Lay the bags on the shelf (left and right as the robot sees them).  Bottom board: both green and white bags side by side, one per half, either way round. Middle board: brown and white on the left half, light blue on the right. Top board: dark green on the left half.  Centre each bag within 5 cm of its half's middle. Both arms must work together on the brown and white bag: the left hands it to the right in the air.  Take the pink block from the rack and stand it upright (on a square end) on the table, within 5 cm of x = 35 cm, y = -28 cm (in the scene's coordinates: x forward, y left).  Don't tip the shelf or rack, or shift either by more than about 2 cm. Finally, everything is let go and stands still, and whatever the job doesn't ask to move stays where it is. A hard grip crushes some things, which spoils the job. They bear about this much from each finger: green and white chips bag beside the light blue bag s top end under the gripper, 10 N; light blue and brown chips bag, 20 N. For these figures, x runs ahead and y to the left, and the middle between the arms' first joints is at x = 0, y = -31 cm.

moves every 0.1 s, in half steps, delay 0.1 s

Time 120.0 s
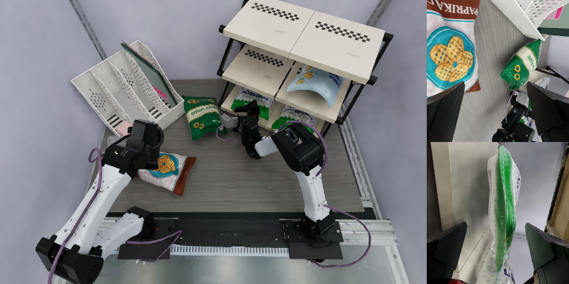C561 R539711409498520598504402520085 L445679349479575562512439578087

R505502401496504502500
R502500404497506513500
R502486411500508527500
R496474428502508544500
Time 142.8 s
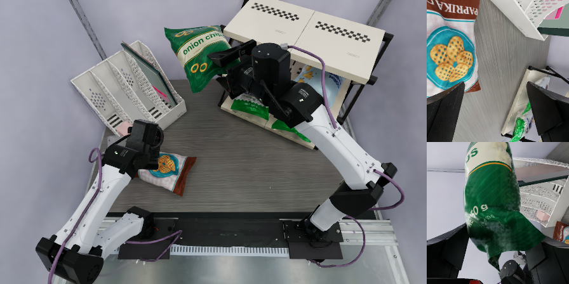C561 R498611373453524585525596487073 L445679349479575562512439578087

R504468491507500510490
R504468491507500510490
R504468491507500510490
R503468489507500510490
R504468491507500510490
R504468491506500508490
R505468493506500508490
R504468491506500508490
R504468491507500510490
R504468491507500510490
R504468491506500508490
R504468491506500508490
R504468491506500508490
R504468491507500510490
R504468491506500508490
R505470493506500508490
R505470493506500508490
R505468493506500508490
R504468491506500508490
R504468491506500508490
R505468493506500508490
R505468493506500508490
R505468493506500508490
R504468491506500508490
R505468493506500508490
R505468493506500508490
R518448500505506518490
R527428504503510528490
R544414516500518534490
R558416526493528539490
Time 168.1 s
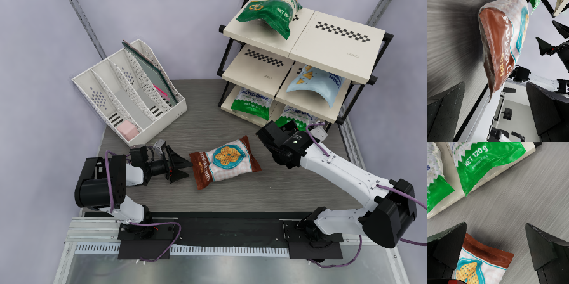C561 R561686353547563562552537423086 L472712339590528534524404515086

L502498499507500501500
L502498499507500501500
hold
L503498496
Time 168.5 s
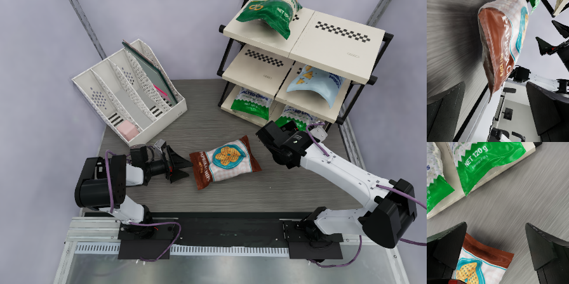C561 R561686353547563562552537423086 L472712339590528534524404515086

L503498496
L503498496
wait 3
L501496502
L500496504
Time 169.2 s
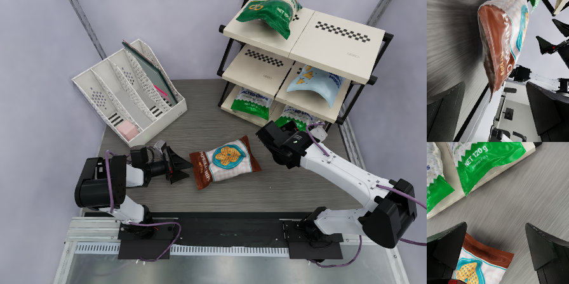C561 R561686353547563562552537423086 L472712338590527535524404513086

hold
hold
hold
L519506519501508502500
L534508532501514502500
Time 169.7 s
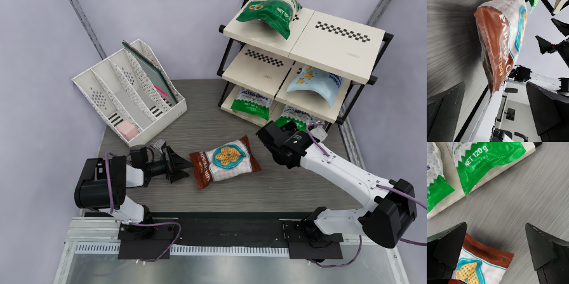C561 R561686353547563562552537423086 L472711338590527534524404512086

L535510538501514502500
L532510544504506503500
L526510541
L527514540504498503500
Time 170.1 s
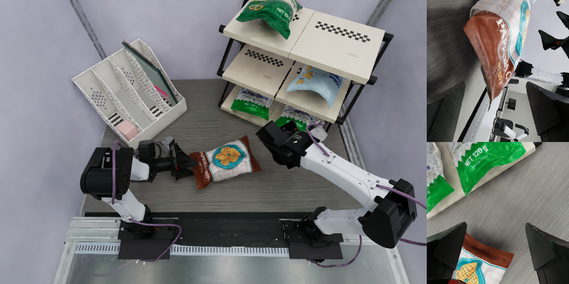C561 R561686353547563562552537423086 L478713341593526526524404510086

L525512539
L518510540505494504500
L515508537505494504500
L516508535505494504500
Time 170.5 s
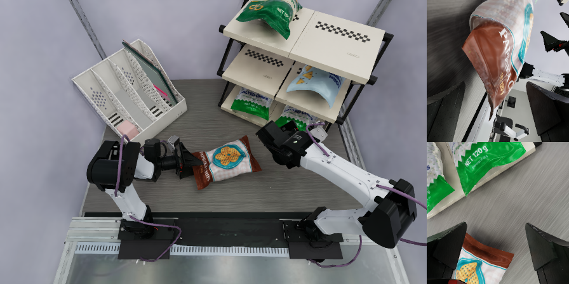C561 R561686353547563562552537423086 L482714342593526524525404510086

L516510535505494504500
L516512532504492503500
L514510531504492503500
L507508530504492503500
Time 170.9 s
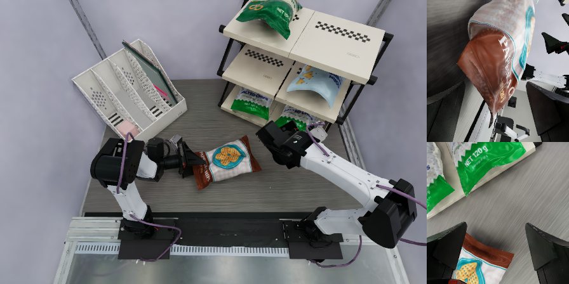C561 R561686353547563562552537423086 L485716343593527524525404510086

L502504530505492504500
L501504529505492504500
L500504527505492504500
L499504525504494503500
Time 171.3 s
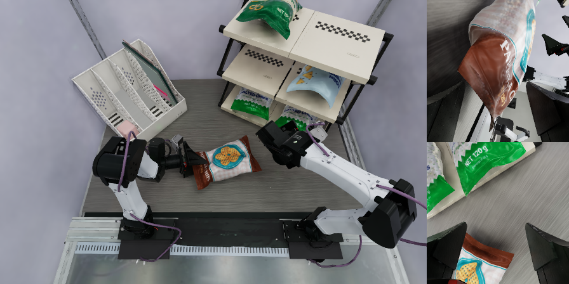C561 R561686353547563562552537423086 L485716344593527524525404510086

L499504525504494503500
L498504523504494503500
L498504523504494503500
L500504522504494503500
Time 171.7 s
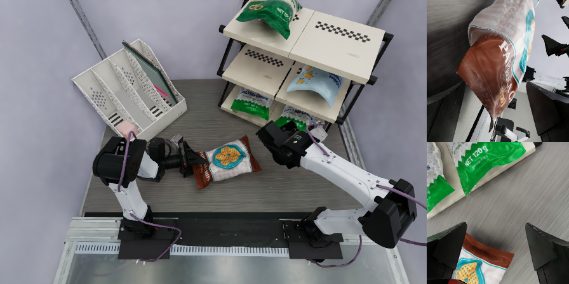C561 R561686353547563562552537423086 L485716344593527525525404510086

L500506522502494504500
L499506521502494504500
L499506521502494504500
L499506521502494504500
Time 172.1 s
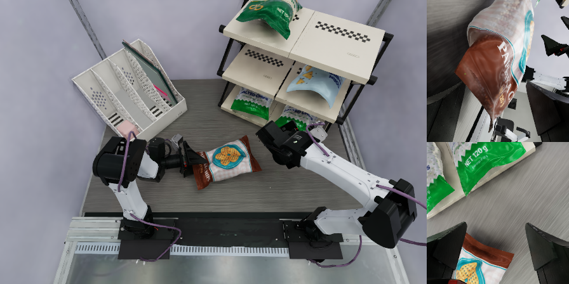C561 R561686353547563562552537423086 L485715344593526525525404510086

L499506521502494504500
L499506521502494504500
L499506521502494504500
L498506519502496504500
L498506514
L499504507
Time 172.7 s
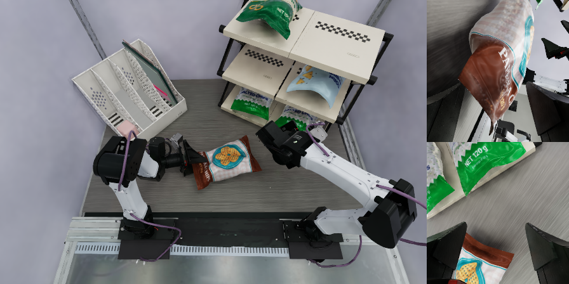C561 R561686353547563562552537423086 L485716346592527527525404510086

L499504503
L498504501
L498504501
L498504501
L498504501
L498504501
L498504501
L500504500
hold
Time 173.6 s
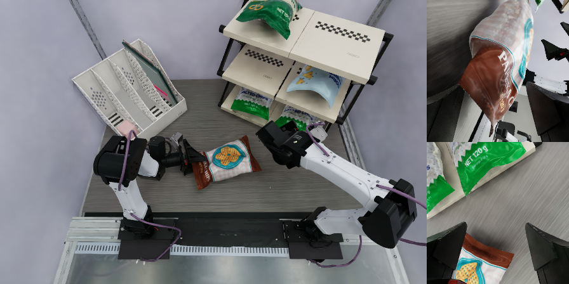C561 R561686353547563562552537423086 L485716347592527527526404510086

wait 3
L511504503
L521506505
L523504506
L524498508
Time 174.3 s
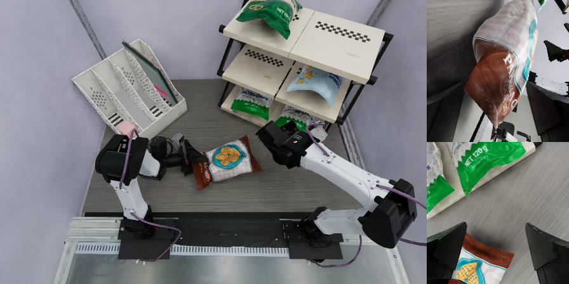C561 R561686353547563562552537423086 L487717347592529526527404510085

L521498510
L519498511
L519498511
L513498507
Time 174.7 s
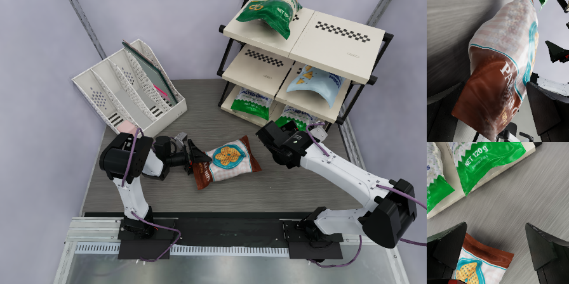C561 R561686353547563562552537423086 L490718348592528526527404508085

L509498504
L503492501499496494500
L498486501503498487500
L499486498503498487500
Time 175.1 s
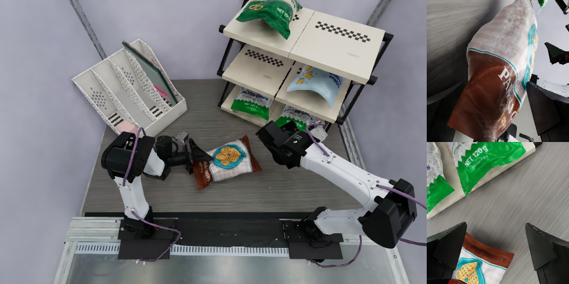C561 R561686353547563562552537423086 L491718349592527527526404508085

L497488495502500490500
L499490489499502494460
L498492487499502494460
L498492487497502495460
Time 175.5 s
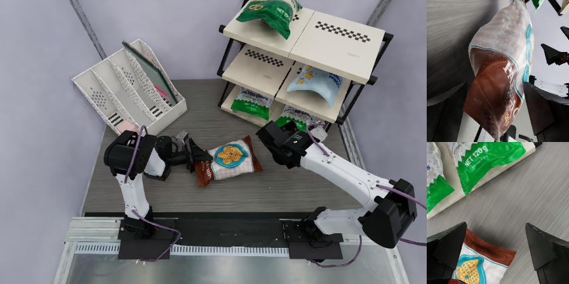C561 R561686353547563562552537423086 L491717349593525528524403507072

L498492487499502494460
L498488487500502496460
L498488487500502496460
L498488487
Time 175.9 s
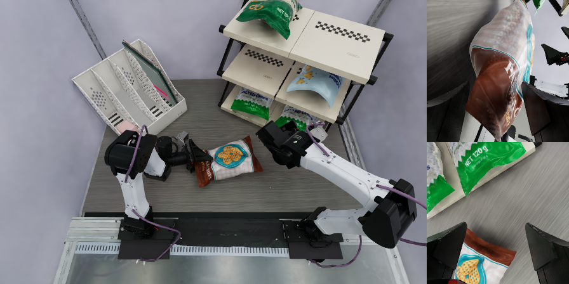C561 R561686353547563562552537423086 L491718349593525528524403508072

L498488487
L498488487
L499486489
L500486491
L500486496
L501486497
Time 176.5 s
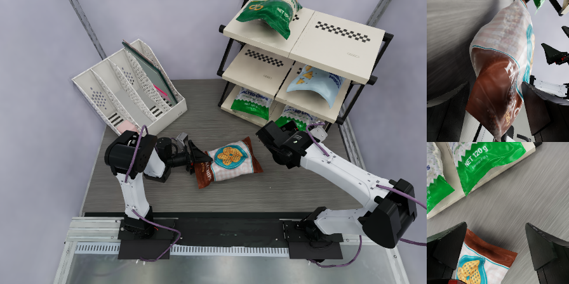C561 R561686353547563562552537423086 L491718348593525528523403510072

L501486497
L501486497504502495490
L501486497504502495490
L501486497504502495490
L501488497
L501490497
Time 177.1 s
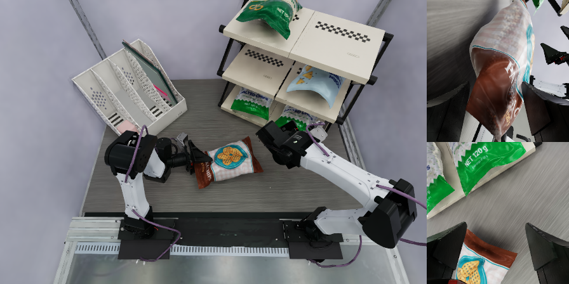C561 R561686353547563562552537423086 L491717348593524528523403510072

L501490497
L501490497
L501490497
L501492497
L501492497
L501492497
L501492497
L501492497
L501492497
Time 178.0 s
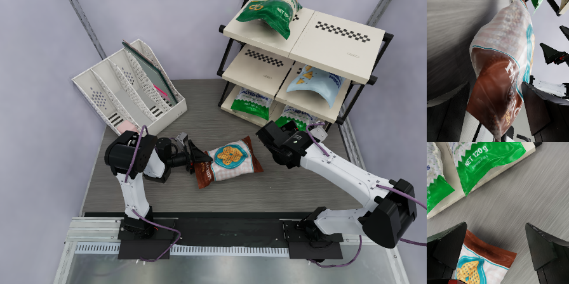C561 R561686353547563562552537423086 L491717348593524528522403509072

L501494497
L501496497
L499496498
L499496498
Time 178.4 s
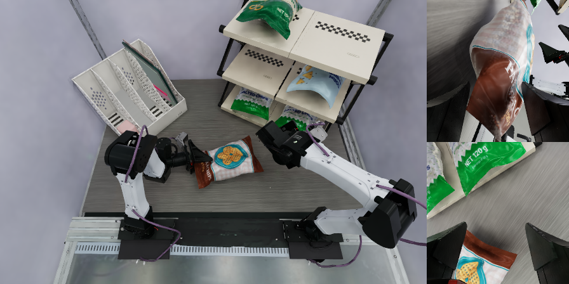C561 R561686353547563562552537423086 L491716348593523528521403508072

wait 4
R495500503499490498500 L499468498
R491500505498478496500 L499438498
R486500507499468494500 L497412499
R483502506499460494500 L496406500497502499490
R482510505496462493500 L495432498487504502490
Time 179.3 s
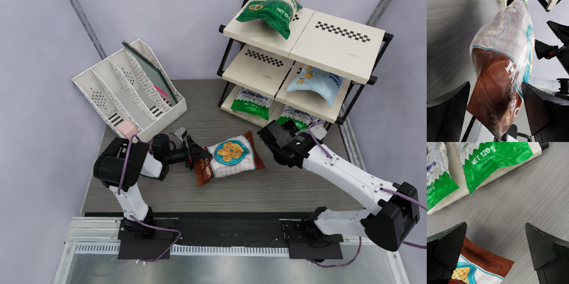C561 R560685353543561566559537428086 L491705348594520529520402502072

R479514507495460494500 L482446505483510502490
R475514508496458493500 L470444511483518502490
R474516507496458493500 L463440512487522500490
R474512507499456494500 L459434508491524500490
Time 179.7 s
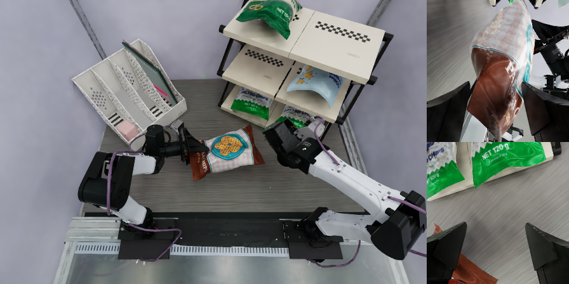C561 R559685354533560573573533440086 L487693351595519524519402504072

R471510510501456493500 L456434498490524503490
R473510509502456495500 L457438491488522504490
R468508512505450493500 L458442488488516515490
R465508511506446490500 L461448482484510526490
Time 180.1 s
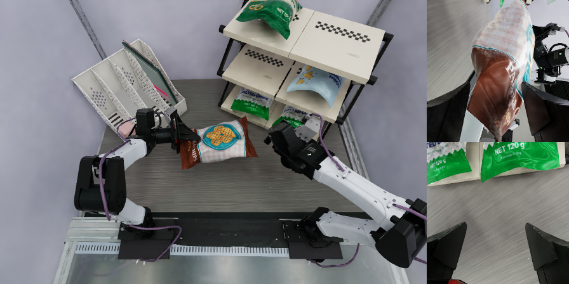C561 R557685354524559577582530452086 L481683355596521519521402503071

R462504513510440488500 L469462475483506533490
R458500515512438489500 L475478473481502537490
R456500516516436487500 L478498471482500539490
R454498515519436488500 L482504473481498537490
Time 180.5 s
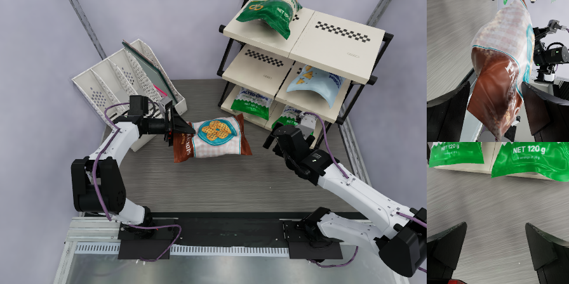C561 R555686355509556583593526473086 L477675356593533516532406504071

R454496515522436486500 L485504479487500527490
R454494515525436487500 L491502482489500519490
R453492513527436486500 L494500485493502513490
R453488513529436487500 L496496488496502509490
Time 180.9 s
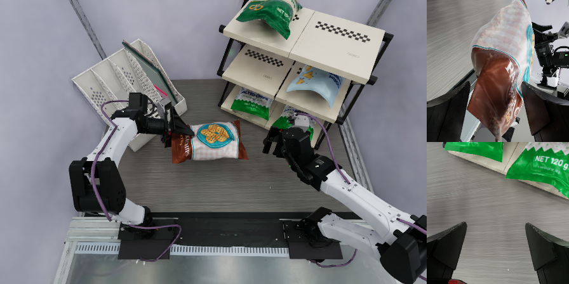C561 R552687356492550586598519498086 L475676354589543515542410510071

R450486512531436486500 L500492491499502507490
R452484511534436487500 L499492494
R451484510537438485500 L499490494
R452482507539438484500 L501490493
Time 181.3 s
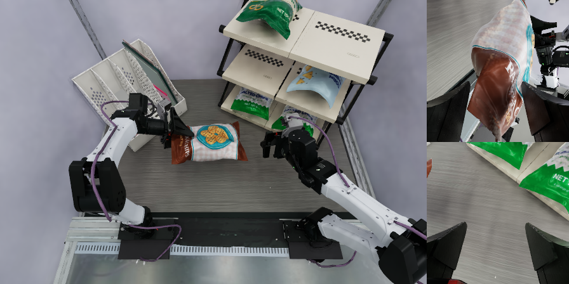C561 R549688357473543586596508526086 L475677353588545515544411511071

R453480504542438485500 L501490493
R453476504542440485500 L501490493
R454474503545440486500 L501490493
R455474501546442485500 L501492493
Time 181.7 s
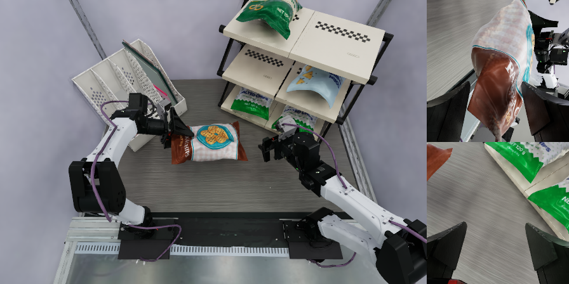C561 R546688357457536583588495548086 L474677353588545515544411511071

R456478498548442484500 L501492493
R457482495547442482500 L500490496
R457482495547444482500 L500490496
R458482492550444483500 L501490497
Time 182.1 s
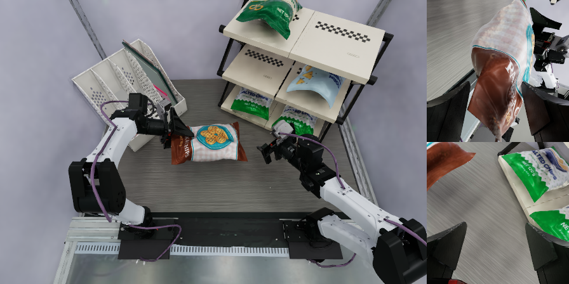C561 R543688358443527578575479563086 L474677353588546515545411511071

R459482490552446482500 L501492497
R460482487553446484500 L501492497
R461480486554448483500 L500492496
R463478485555448485500 L500492496
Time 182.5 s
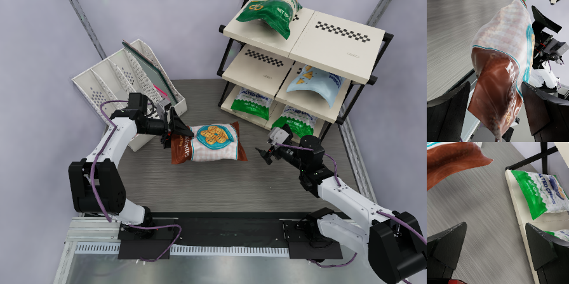C561 R541688358432520571561463570086 L474677353588546515545411511071

R463478481557450484500 L501494497
R464480478557450484500 L501496497
R465480475559452483500 L501496497
R469480475560452485500 L499496498
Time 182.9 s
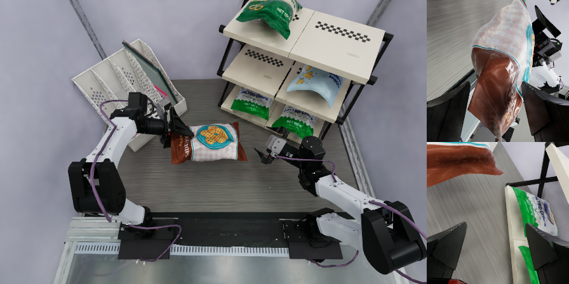C561 R538687359422513561545444570086 L474676353587546515545411511071

R470482473560454485500 L499496498
R472482472560454485500 L499496498
R470482468561454487500 L501496497
R471484465561454487500 L501496497
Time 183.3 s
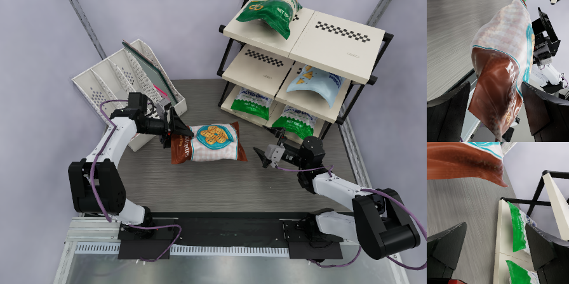C561 R536686359414507550529426561086 L474676353587546515545411511071

R475486464562456489500 L501496497
R475486461562456489500 L499496498
R474484459563456490500 L499496498
R476484458563458490500 L499496498
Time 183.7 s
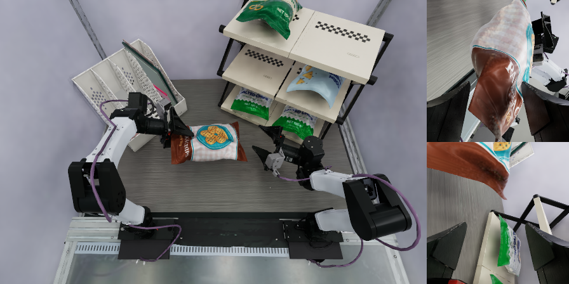C561 R534686358407502536514411543086 L474676353587546515545411511071

R474484457562456493500 L501496497
R476482458562456493500
R475482461559458497500
R475476464559458497500
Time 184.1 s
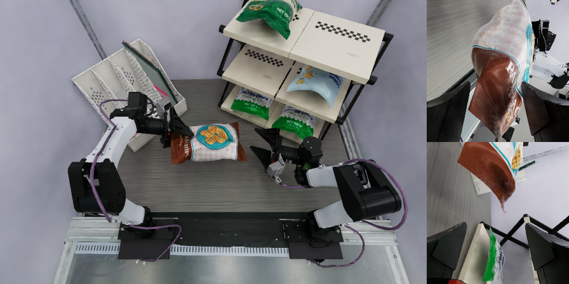C561 R531686356402500521506403524086 L474676353587547515545412511071

R480476470546466499500
R481478472540468500500
R481482472534470500500
R484492472527474500500
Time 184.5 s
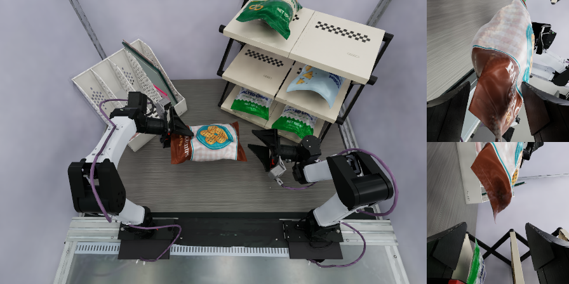C561 R529684355401497511504400508086 L474676353587547515546412511071

R487494475520478499500
R492494475515484499500
R494496480511486499500
R495498482506488499500
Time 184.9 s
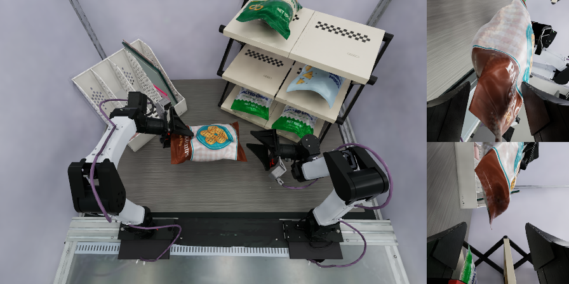C561 R528683354400496505504400501086 L474676353587547515546412511071

R495500482506488499500
R495500482506490499500
R496500484504490500500
R496500484504490500500
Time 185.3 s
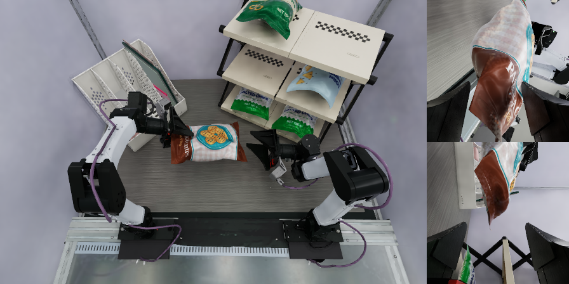C561 R528683354400496505504400500086 L474676353587547515546412511071

R496502484504490500500
R496504484502490499500
R496504484501490497500
R496504484499490498500
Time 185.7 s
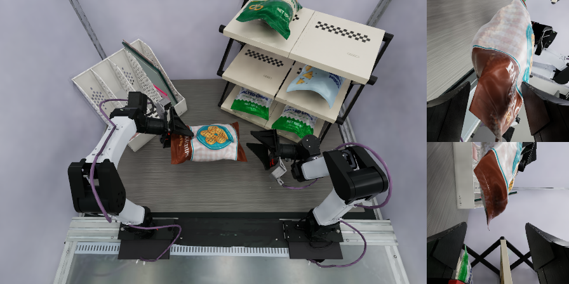C561 R528682354400496504504400498086 L474676353587547514546412511071

R496504484499490498500
R496502484502490499500
R496502484502490499500
R496502484502490499500
R496502484502490499500
R496502484502490499500
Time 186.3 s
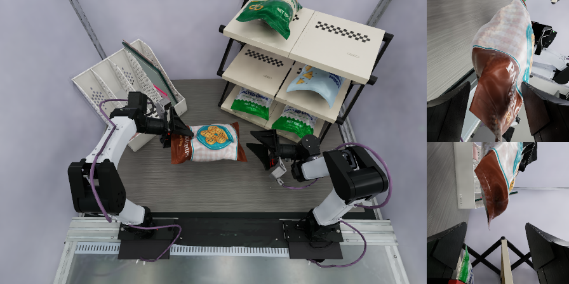C561 R528682354400496504504400499086 L474676353587547514546412511071

R497502486500492500500
R499504489499494498500
R499504494
R500504496
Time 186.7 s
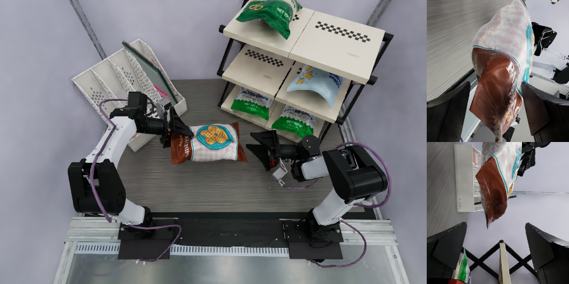C561 R527682352400496501504400497086 L474676353587547514546412511071

R499504498
hold
hold
R472496499498502496500
R449492497
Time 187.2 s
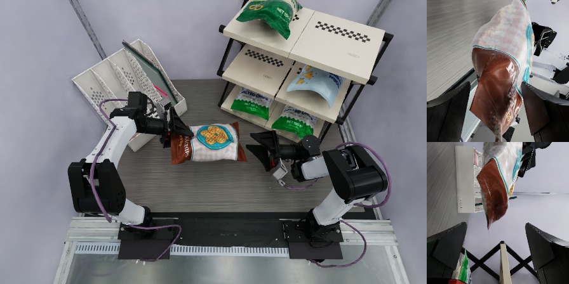C561 R527683352400497500503400498086 L474676353587547514546412511071

R447488498
R451492505500508496500
R461504516497512495500
R461502516497512495500
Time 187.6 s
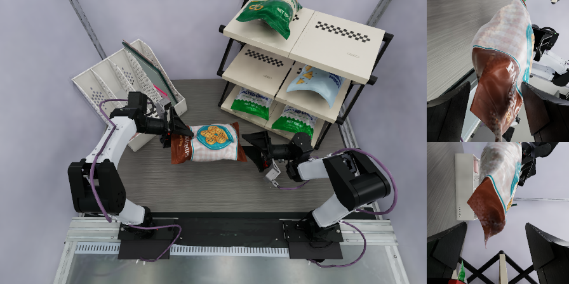C561 R519681350400498497502400498086 L474676353587547514546412511071

R466498513501510497500
R472498512501510497500
R479498511502508499500
R478498509502506499500
